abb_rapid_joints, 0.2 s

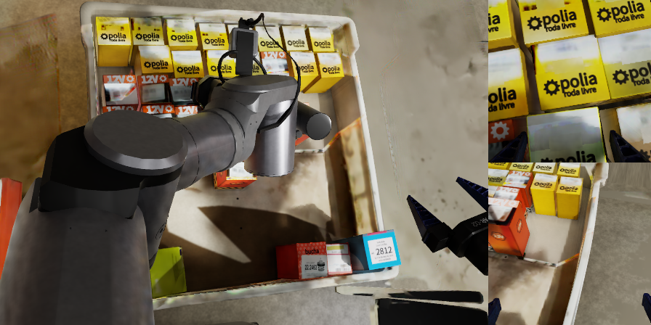R joints 49 -55 1 -131 -18 9 -70, 248 -322 239, 79 21 -57, 27 -96 2, 103. L joints -61 9 -80 -54 22 53 8, 468 -13 88, 56 -3 -82, -5 -100 0, 63. Camera 139 210 845, 23 -31 -92, -7 -95 31
T_ROB_R: MoveAbsJ [48.7,-54.9,1.1,-131.3,-18.3,9.3,-70.0], vmax, fine, tool0;
T_ROB_R: g_MoveTo 103.4;
T_ROB_L: MoveAbsJ [-61.0,9.0,-79.7,-53.5,21.5,53.3,7.9], vmax, fine, tool0;
T_ROB_L: g_MoveTo 63.3;

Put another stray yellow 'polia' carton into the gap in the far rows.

T_ROB_L: MoveAbsJ [-60.4,8.3,-80.0,-52.0,21.4,52.3,8.0], vmax, fine, tool0;
T_ROB_L: g_MoveTo 58.9;
